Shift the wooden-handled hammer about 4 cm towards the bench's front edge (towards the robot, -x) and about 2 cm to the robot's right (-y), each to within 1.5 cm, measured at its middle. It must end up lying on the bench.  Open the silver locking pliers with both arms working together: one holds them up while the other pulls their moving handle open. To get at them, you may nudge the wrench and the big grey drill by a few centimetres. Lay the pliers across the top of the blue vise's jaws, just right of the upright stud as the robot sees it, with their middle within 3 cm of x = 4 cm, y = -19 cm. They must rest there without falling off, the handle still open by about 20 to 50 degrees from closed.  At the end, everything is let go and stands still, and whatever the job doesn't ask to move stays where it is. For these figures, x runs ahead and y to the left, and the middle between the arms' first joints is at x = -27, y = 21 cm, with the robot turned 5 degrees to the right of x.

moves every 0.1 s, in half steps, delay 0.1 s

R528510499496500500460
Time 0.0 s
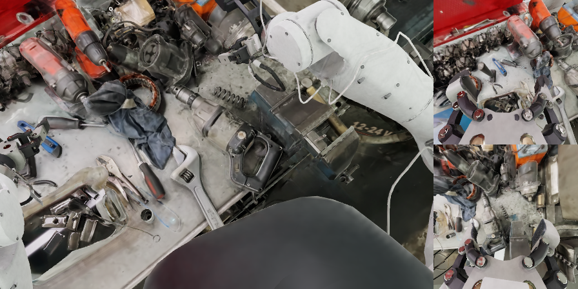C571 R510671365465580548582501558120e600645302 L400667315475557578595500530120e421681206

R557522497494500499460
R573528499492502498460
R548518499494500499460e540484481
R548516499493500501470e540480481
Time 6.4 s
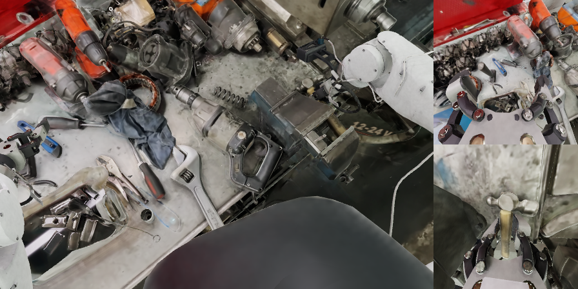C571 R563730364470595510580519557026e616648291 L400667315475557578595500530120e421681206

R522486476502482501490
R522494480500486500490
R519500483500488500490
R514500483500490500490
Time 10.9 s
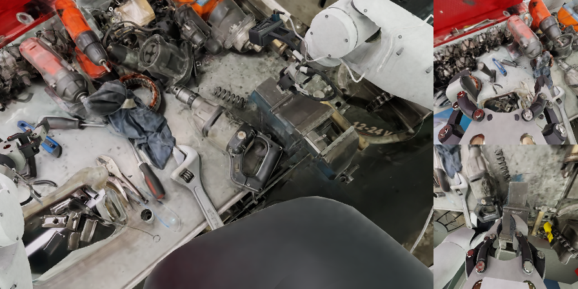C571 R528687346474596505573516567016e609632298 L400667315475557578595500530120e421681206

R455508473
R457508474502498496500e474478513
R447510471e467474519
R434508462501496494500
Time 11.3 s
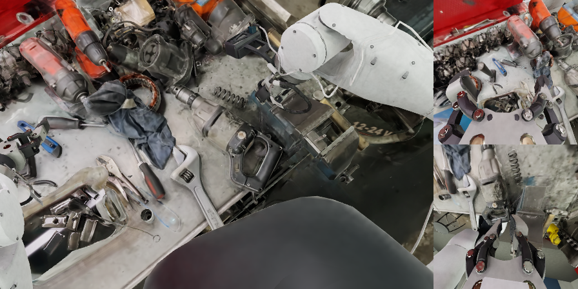C571 R516689340476597506573514567016e602630302 L400667315475557578595500530120e421681206

R457506474
R455508473
R448512469499500497500
R433514459e445480518
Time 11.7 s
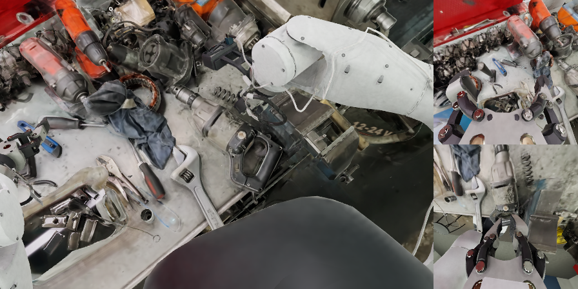C571 R508689335477597506573513568016e596628305 L400667315475557578595500530120e421681206

R456512472499498497500e462474511
R462510477503498495500
R449512472
R435514460500498496500
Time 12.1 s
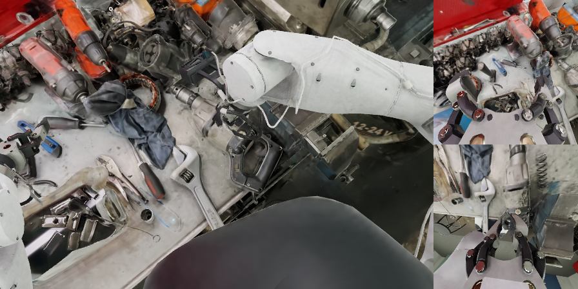C571 R498691329479598506572511568016e587626307 L400667315475557578595500530120e421681206

R459512475
R459514475498498495500
R450518470498498492500e436484504
R437522457498496492500e421480503
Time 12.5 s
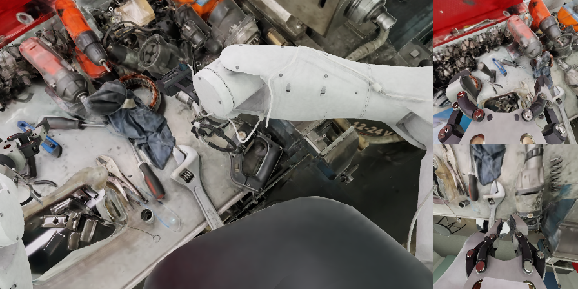C571 R488694322483598503572510569016e577625309 L400667315475557578595500530120e421681206

R461512479501498494500
R462514477501498494500
R453520470499500493500
R442524457497498489500
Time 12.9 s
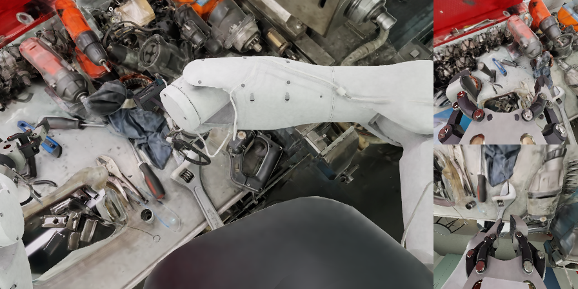C571 R478696316486599504572507569016e565623308 L400667315475557578595500530120e421681206

R463518473498498492500e442490489
R462518474498498495500
R453520474501498494500
R441526458499498490500
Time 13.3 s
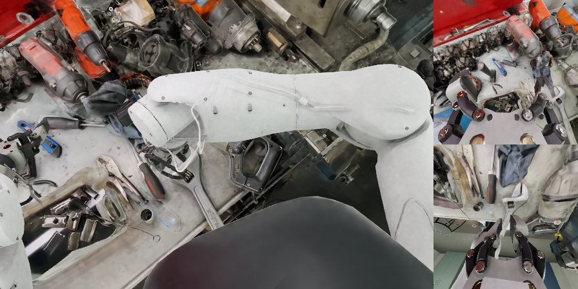C571 R469700310491600502571505570016e552623306 L400667315475557578595500530120e421681206

R462520470498498492500
R463522475499500493500
R454528472499500493500e431498467
R443534458499498490500e416500454
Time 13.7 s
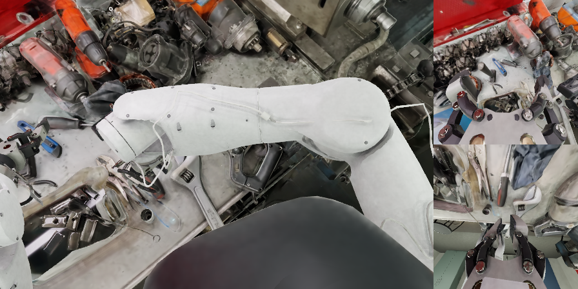C571 R458705302497600500571502571016e538625300 L400667315475557578595500530120e421681206

R455546473502498492500
R467554482
R478554486
R486546492
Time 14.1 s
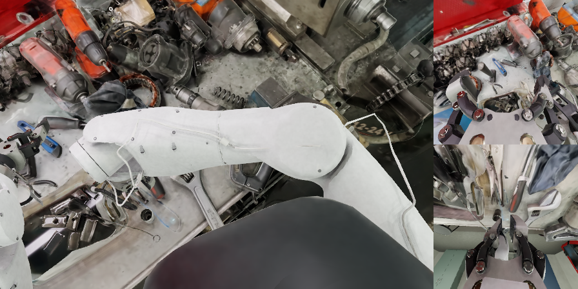C571 R452713298500600500571500571016e528628295 L400667315475557578595500530120e421681206

R493540496
R496534498
R496528498
R496524500
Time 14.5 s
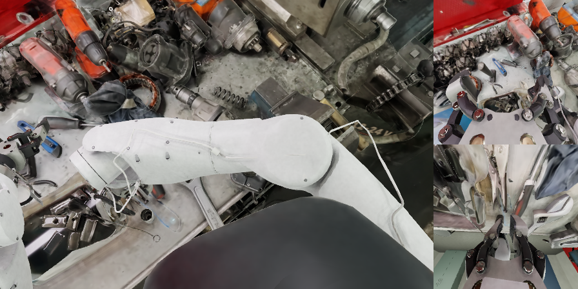C571 R451719297500600500571500571016e526633293 L400667315475557578595500530120e421681206

R497520501
R497518501
R499518502
R500518500
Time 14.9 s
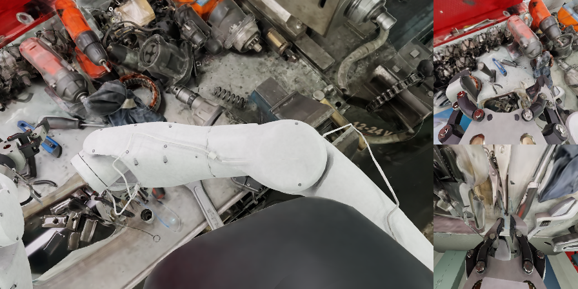C571 R450722297500600500571500571016e525635292 L400667315475557578595500530120e421681206

R500516500
R499510502
R499504502
hold
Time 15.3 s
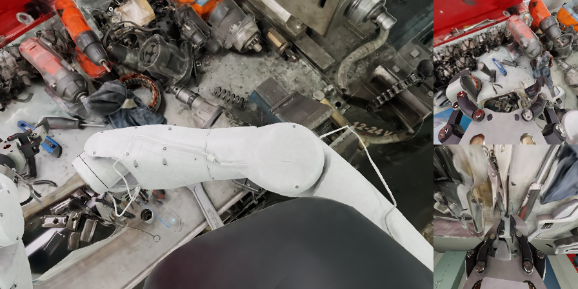C571 R450723297500600500571500571016e524636291 L400667315475557578595500530120e421681206

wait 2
R500518504
R500528504
R503526504498502499500
R501520503
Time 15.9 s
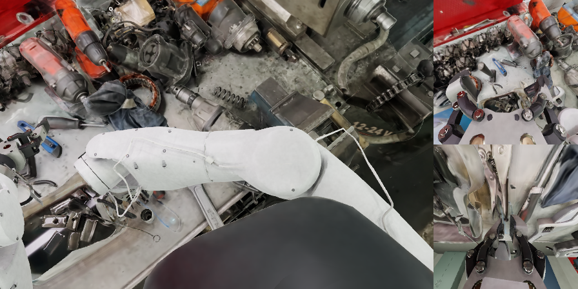C571 R450727298500600500571500571016e524638290 L400667315475557578595500530120e421681206

R499518502
R500512500
R500512500
R500514500
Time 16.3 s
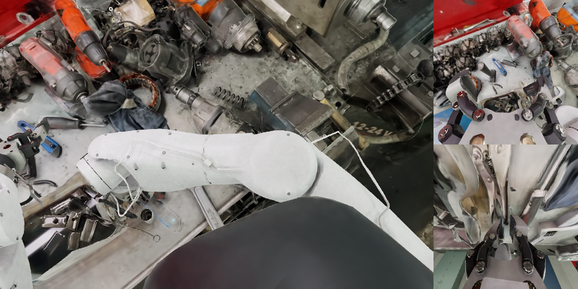C571 R450730298500600500571500570016e523640289 L400667315475557578595500530120e421681206

R500512500
R500512500
R501514503
R502512501
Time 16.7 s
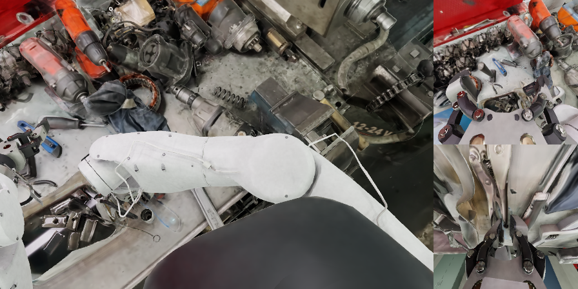C571 R450732298500600499571500571016e523641289 L400667315475557578595500530120e421681206

R500506500
hold
hold
hold
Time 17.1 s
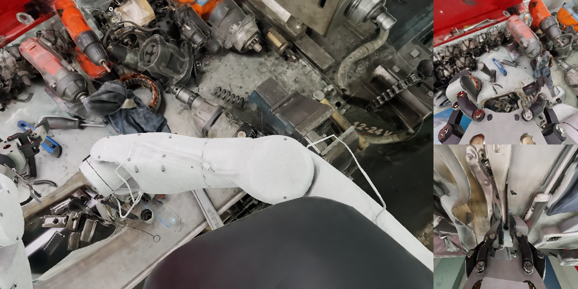C571 R450733298500600499571500570016e523642288 L400667315475557578595500530120e421681206

hold
R500500500500500500484
R500500500500500500484
R500500500500500500490
R500500500500500500490
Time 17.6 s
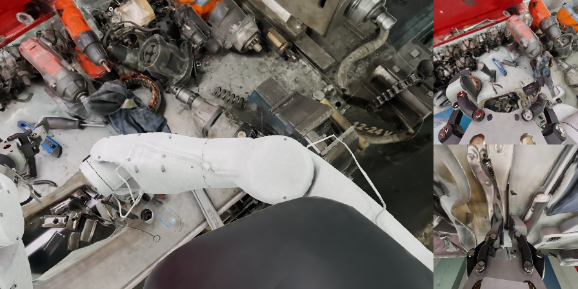C571 R450733298500600500571500571011e523642289 L400667315475557578595500530120e421682206

R500500500500500500490
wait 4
R500492500500506500490 L515500494500504484460
R502486501500510500490 L526498489501508469460
R500478500500520500490 L527494488502508462460
R499476502501526503490 L528496486502506462460e477490483
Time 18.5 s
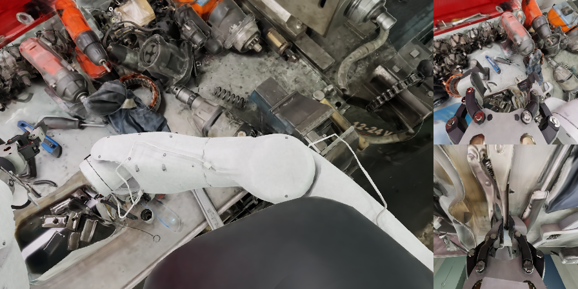C571 R451731298501600500576499564011e524642289 L404667313489560580595484525079e421682206

R499476502501526503490 L528496486502506462462e470486477
R502476501499526502490 L520500484500506466475
R504470500499514502490 L524500486500508463490
R511468501 L527500485500508462500e493498485
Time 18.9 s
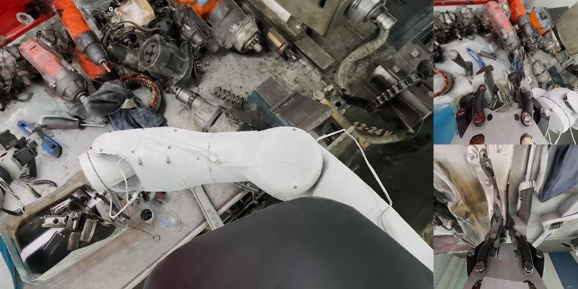C571 R452727299500600500586500551011e527640292 L411666311510559580589458519041e419681203

R519458503498500504490 L528500486500508462500e486496476
R525450504497500505490 L522504485499506465500
R528438506497500505490 L525504488500506463500
R529434505 L529502489500508462500e501506482
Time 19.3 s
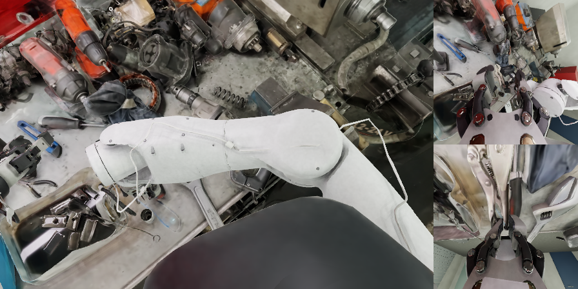C571 R458717298498600497586503551011e534632298 L419664308533551579573433513041e419681201

R531430510 L529504489500508462500e495502477
R534428514504500502490 L523508487499506465500
R521452512 L513508493498504478500
R524452511 L519506494499504477500e496500482
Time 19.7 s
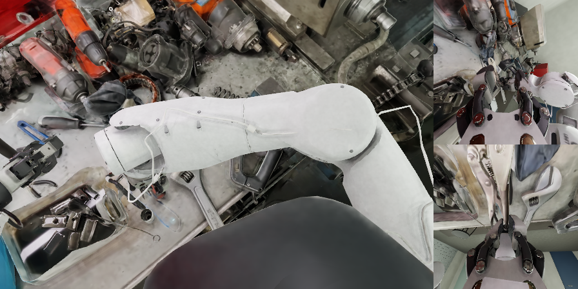C571 R462707300497600498586504551011e539621301 L423665306545544578560420510041e420683198

R531444506e529438502 L530502491501508469500e497502476
R520452509 L518512492498504478500
R519460511 L533516493499504481500
R527460505 L558514493500504475500e517516473
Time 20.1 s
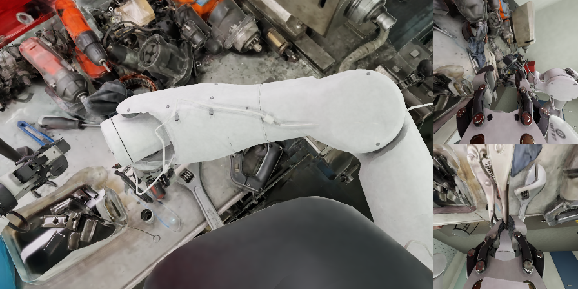C571 R467699301497600498586503551011e544611301 L429665305555534576546411507041e421684195

R528454506e524444493 L567516491500506475500e515514467
R530454507e525438488 L567524491498506478500
R534454512 L571524495500506475500
R534458514 L573522496499508472500
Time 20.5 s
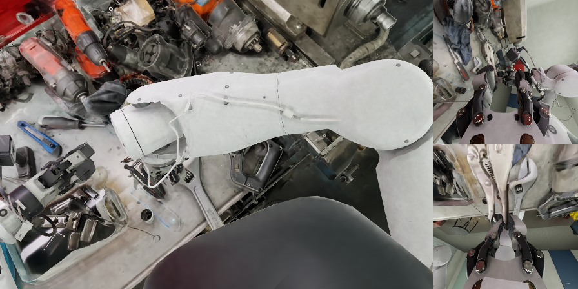C571 R474691302497600498586503551011e549603300 L442669304563523574529405505041e427688191

R534460509 L569522494501508473500e537518482
R536460508e529444480 L568522496500506475500e536516481
R534462509e525440475 L564526496498506478500
R523474512 L544514499500504484500
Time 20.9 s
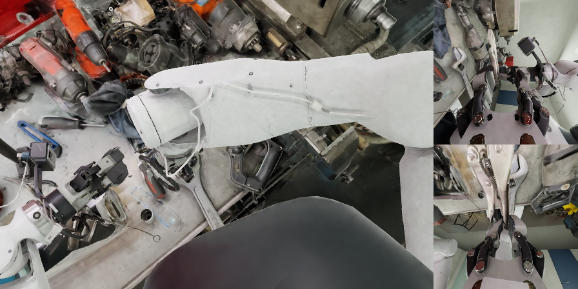C571 R480684303497600498586504551011e555596299 L455672303569512571513401504041e435691189

R519480508 L535510499500502487500
R519482503 L532512499500502487500
R518480505e506462476 L533512498500504487500
R513482505e500458470 L526510498499502490500
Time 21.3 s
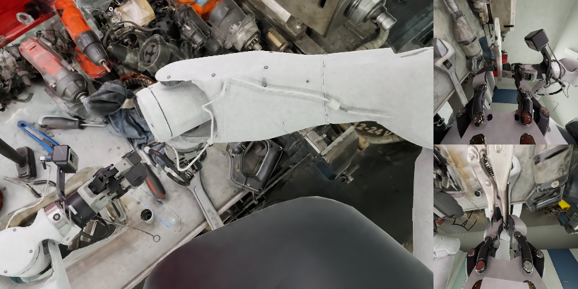C571 R484681304497600497586504551011e558590296 L462674303572505570504400503041e440693188

R514484508 L521508500499502493500
R511488506 L519506499499502493500
R508490502 L516506500499502493500
R506490501e497476480 L516506500499500493500
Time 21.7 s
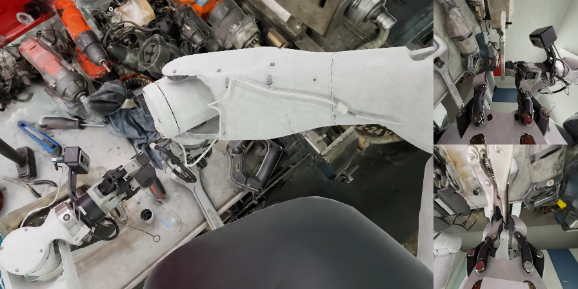C571 R486679305497600498586503551011e559585293 L465675303573502569500400504041e443694187

R508490502e496472475 L516506500501500494500
R509490505 L514506499
R505492503 L507504499
R501496498
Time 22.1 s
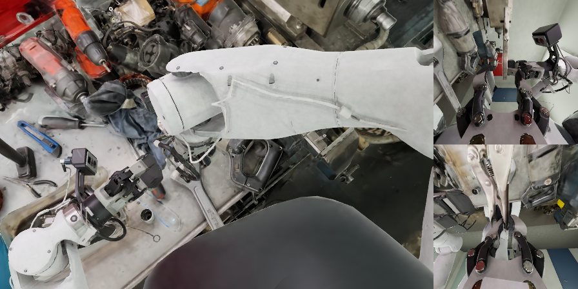C571 R487678305497600499586503551011e559583290 L468676303573500569497400503041e445695187

hold
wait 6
L518498517504502500500
L533498532507502504500
L536496534509502505500
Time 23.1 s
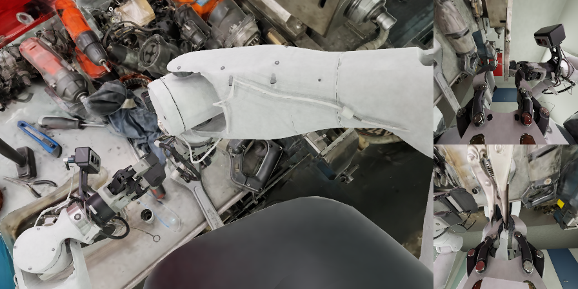C571 R488678305497600499586503551011e559582290 L471677306573499568498400501041e446695189

L522494521507500504500
L517496519
L515496518
L516496516
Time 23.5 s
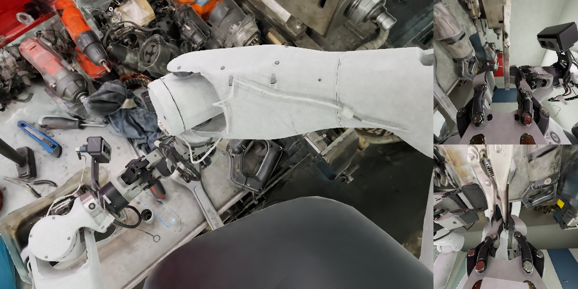C571 R488678305497600499586503551011e559582290 L475676310573498568499400498041e448695192

L509498509
L507498508
L509498509
L512496511
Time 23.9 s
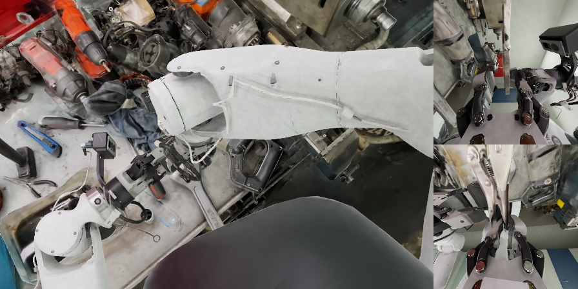C571 R488678305497600499586503551011e559582290 L477676312573498568499400498041e449695194

L511496513
L509496512
L505498507500500500460
L503498504500500500460
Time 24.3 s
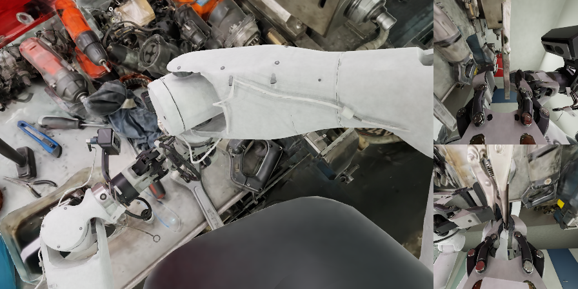C571 R487677305497600499586503551011e559582290 L479676313573498568499400498029e449695195

L499498502500500500472
L499500502499500502487
L500500500499500502487
L500500500500500500487
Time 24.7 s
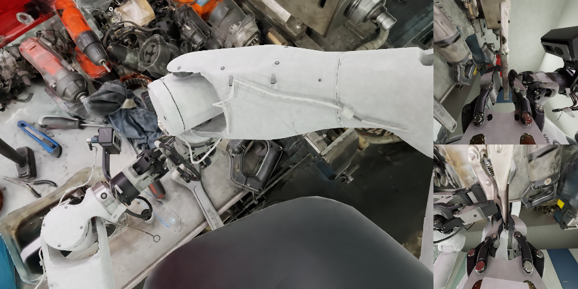C571 R487678305497600499586503551011e559582290 L479676313573498568499400498014e449695196

hold
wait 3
L496500495500512500490
L493500492502522501490
L490500492501526503490
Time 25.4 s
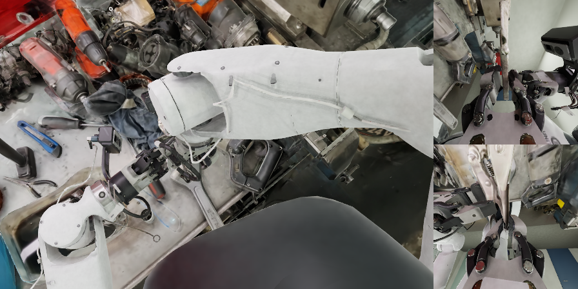C571 R488678305497600498586503551011e559582290 L479676312578498562499400498013e446694198

L490500492499526502490
L490500492499526502490
L488502493501528503490
L488500493502528501490e437464541
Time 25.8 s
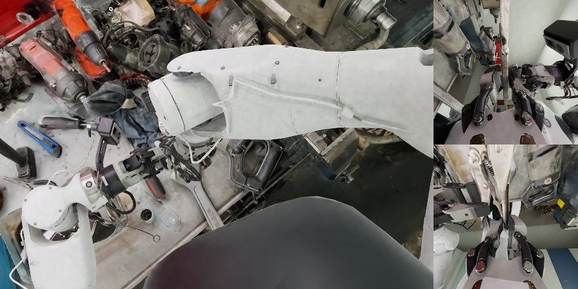C571 R488678305497600498586503551011e559582290 L477676310589498546499400498013e438690206

L489500494499528502490e435458540
L489502494498530504490
L489502496499530502490
L494502499500516500490
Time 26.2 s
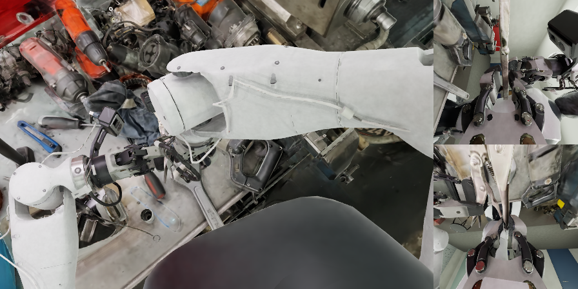C571 R487677305497600498586504551011e559582290 L475676308596498527499400498013e430684213

L496500503e482486508
Le485492499
hold
hold
